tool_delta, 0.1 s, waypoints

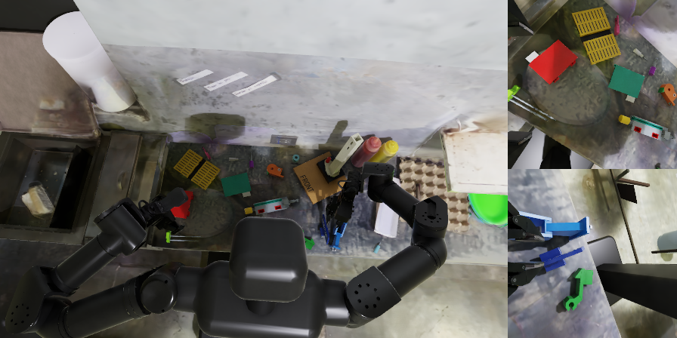R 336 1199 210, -16 85 -51, -91 7 40, 26. L -265 1065 220, 26 93 26, 55 8 -83, 107. Camera 1284, 1 94 34, 100 -1 0

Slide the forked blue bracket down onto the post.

R516463525497510493501 L500500499501501499500
